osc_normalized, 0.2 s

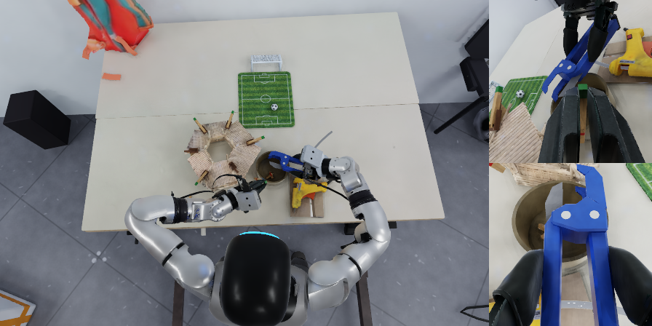R 344 -97 80, 20 79 -59, 97 -23 1, 46. L 264 -2 133, 57 -77 -29, -76 -37 -53, 6. Camera 26 35 998, 32 2 -95, 6 -100 0

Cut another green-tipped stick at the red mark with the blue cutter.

[0.000, 0.000, 0.000, 0.000, 0.000, 0.000, -0.07, 0.104, -0.040, 0.060, -0.130, 0.030, 0.185, 1.00]
